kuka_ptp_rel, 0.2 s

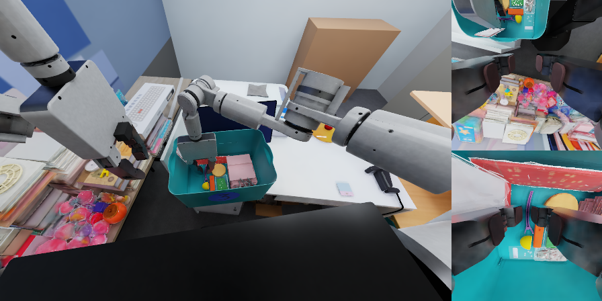R joints -15 115 22 -31 59 93 53, 451 53 25, -1 0 -100, -3 -100 0, 30. L joints -17 83 -38 -97 -117 125 -15, 324 224 345, 0 1 -100, -100 3 0, 59. Torso joints 274. Base. Head -9 54. Camera 62 -10 751, 57 -8 -81, -14 -99 0

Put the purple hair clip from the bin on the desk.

R: PTP_REL {A1 -0.25, A2 -0.01, A3 -0.01, A4 -0.12, A5 -0.06, A6 -0.02, A7 -0.34}
R: GRIP(29.5)
L: GRIP(58.5)
